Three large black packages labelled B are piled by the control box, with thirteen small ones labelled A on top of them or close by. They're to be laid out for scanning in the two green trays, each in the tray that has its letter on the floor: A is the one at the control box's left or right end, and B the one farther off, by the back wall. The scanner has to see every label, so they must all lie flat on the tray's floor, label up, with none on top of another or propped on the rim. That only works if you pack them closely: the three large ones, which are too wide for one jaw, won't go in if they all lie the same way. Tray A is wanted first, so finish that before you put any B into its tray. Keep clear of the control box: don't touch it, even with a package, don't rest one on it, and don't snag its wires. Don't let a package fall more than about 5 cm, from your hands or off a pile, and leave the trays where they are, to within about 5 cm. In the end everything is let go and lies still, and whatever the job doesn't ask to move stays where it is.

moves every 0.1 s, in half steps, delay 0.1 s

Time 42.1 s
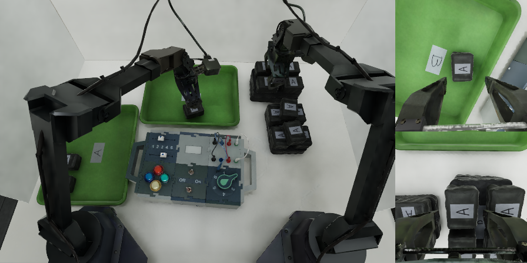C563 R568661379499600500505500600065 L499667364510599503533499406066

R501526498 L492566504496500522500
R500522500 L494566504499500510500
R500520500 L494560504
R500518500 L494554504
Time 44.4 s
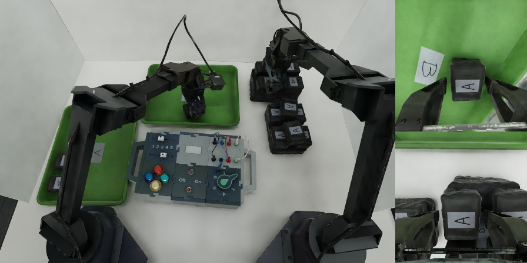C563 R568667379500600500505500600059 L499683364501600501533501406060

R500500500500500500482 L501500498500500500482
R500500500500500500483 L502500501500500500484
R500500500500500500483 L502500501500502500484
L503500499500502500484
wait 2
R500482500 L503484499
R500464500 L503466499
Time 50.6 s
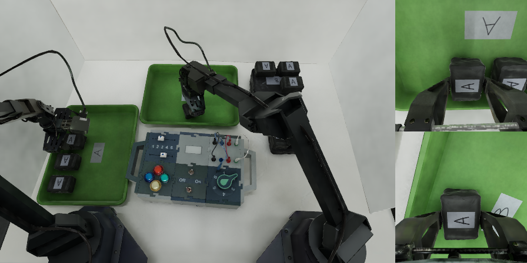C563 R500684365499600500469500595053 L392682334500600501499501400052

R501500498500500500505 L498500499500500500506
hold
hold
hold
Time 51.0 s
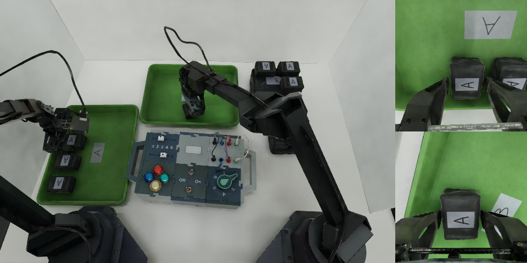C563 R500684365499600500469500595057 L392682334500600501499501400058

hold
hold
R500478500 L501480503
R500460500 L502460501
R518434510 L523436508
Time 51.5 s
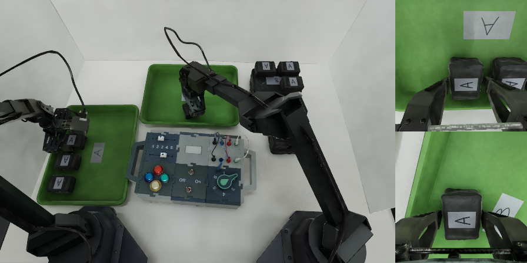C563 R501683365500600499469501595057 L392682333501600500499500400058

R534416523502502501500 L542420519503498499500
R577418542502508501509 L588426533505494491509
R613430559502514501509 L623436543508492484509
R634440570504520501505 L645448551510490476505
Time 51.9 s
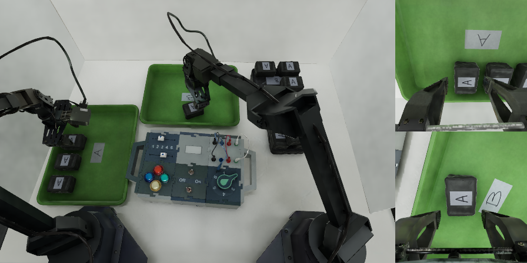C563 R507672368500600499470501596063 L401671335505600501502501400063

R642448571506524502500 L652454549512488470500
R639452568506524502500 L654458550512484466500
R636452565506524500500 L654458550511482463500
R634452564504524501500 L654456552511482462500
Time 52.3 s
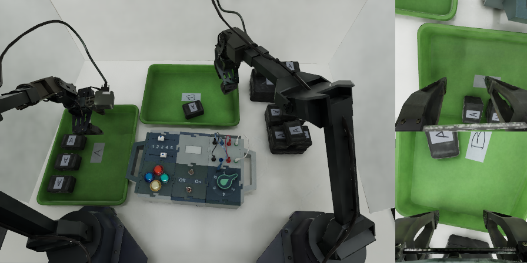C563 R534665380500600501487499599065 L430665343525597507512504401066

R632446570506524502500 L655454554510482459500
R630446571508522503500 L654452556510482459500
R629452568506520502500 L657454555509482461500
R610472555502512501500 L655458552507484462500
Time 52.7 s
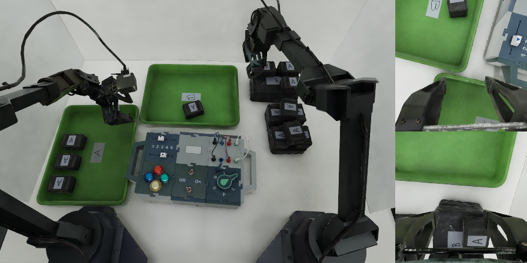C563 R554656390499600504499496600065 L453659350543589515523505403066

R589486542502508501500 L654462550504486463500
R554508527 L642464548502488469500
R528524516 L631466544502492475500
R511522510 L610472537502494482500
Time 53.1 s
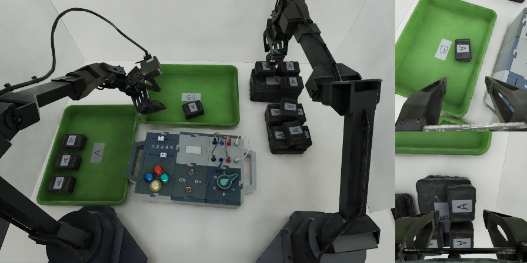C563 R568654396500600505504495600065 L480653359560578521532501405066

R506514506 L596474529502496488500
R506508506 L572478525503498492500
R507506505 L559482521
R507506505 L535486514
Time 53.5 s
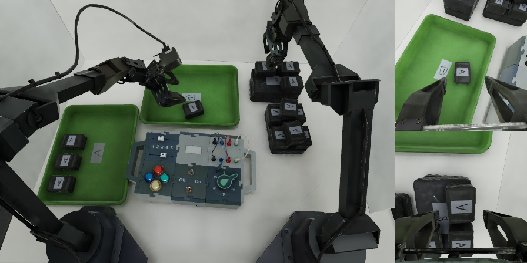C563 R568655396499600505504495600065 L492650362563575522533500406066

R507506505 L523488508
R505504504 L515490505
R503502503 L513490507
L513490505
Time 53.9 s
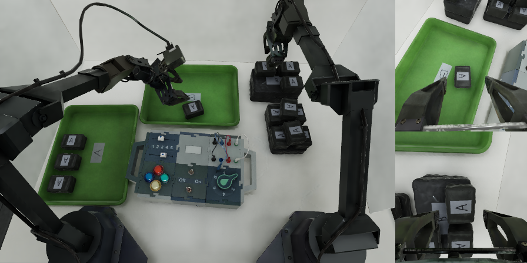C563 R568656397499600505503495600065 L494650363563574522534500406066

L513490505
L511492504
L506496502
hold
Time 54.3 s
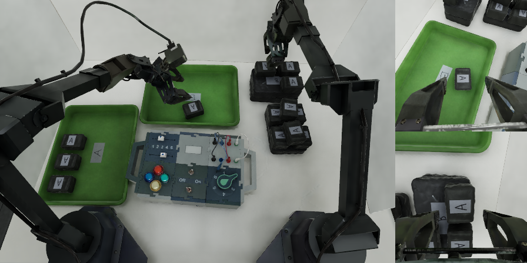C563 R569656397499600505504495600065 L495649363563574523533500406066

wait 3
R501506498 L502510501496500511500
R499512497 L503524499492500523500
R501516496 L509544499488502540500
R502522494 L510558501483504554500
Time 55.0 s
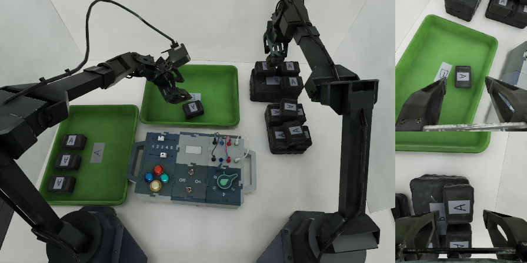C563 R569657397499600506504494600065 L496652364554582520536499407066

R500522494500498500500 L512566502483508560500
R500522494 L508566503483508562500
R499520496 L502560505484508558500
R501516496 L500554506485506554500
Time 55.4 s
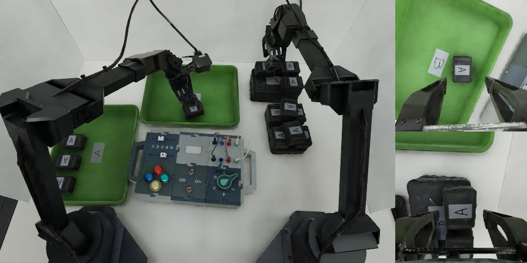C563 R569661397499600507503493600065 L498663364527596509535499406066

R501520496 L498550506489504543500
R502524494 L496548505492504535500
R501522496 L494550504497502520500
R502522494 L494552504499502510500
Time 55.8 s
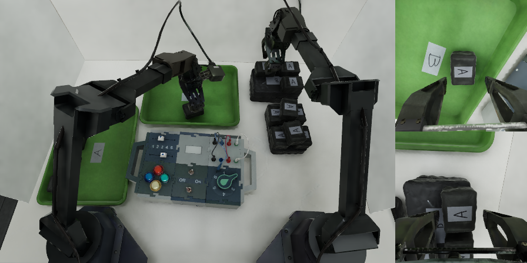C563 R569663398499600508503492600065 L499674364502600500533499406066

R499520496 L494546506
R499518496 L496538505
R499518496 L497526508
R501516498 L497520508
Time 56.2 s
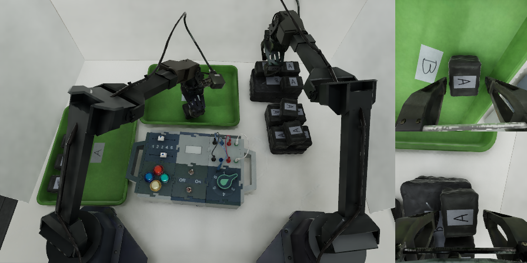C563 R569665398499600507503493600065 L499681364500600500532499405066

R501512498 L497508508
R501508498 L497500508
L495496507
L496496505
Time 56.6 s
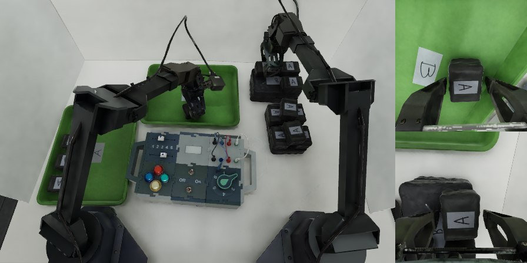C563 R569667397499600507503494600065 L499684364500600499532499405066

L495494507
L495494507
L496494505
L497496503
L499496504
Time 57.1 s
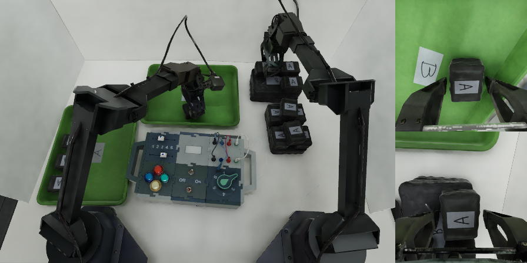C563 R569667397499600507503493600065 L499684364500600500532500405066

L499496502
hold
L499496502
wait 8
R500500500500502500469 L500498500500500500469
R498500499500500500469 L500498500501500498469
R500500500500500500482 L500498500501500498482
